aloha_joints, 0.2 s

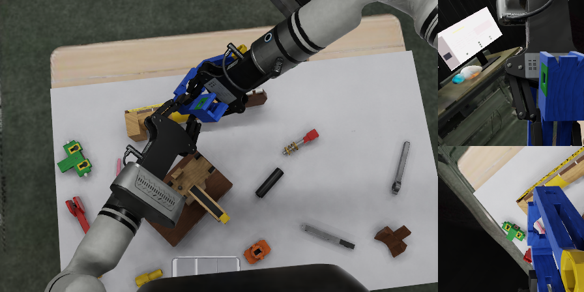R joints 69 87 -143 -47 135 66 47, 354 22 299, -16 69 -70, -60 -64 -49, 26. L joints 25 -122 126 102 122 13 -90, 359 42 267, 80 -50 -33, -60 -64 -49, 26. Camera 147 14 1018, 19 -2 -98, -11 -99 0
[0.438, -2.124, 2.205, 1.782, 2.133, 0.229, -1.579, 0.41, 1.196, 1.526, -2.500, -0.812, 2.362, 1.160, 0.818, 0.41]

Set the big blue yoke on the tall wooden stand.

[0.438, -2.124, 2.205, 1.782, 2.133, 0.229, -1.579, 0.00, 1.196, 1.526, -2.500, -0.812, 2.362, 1.160, 0.818, 0.61]
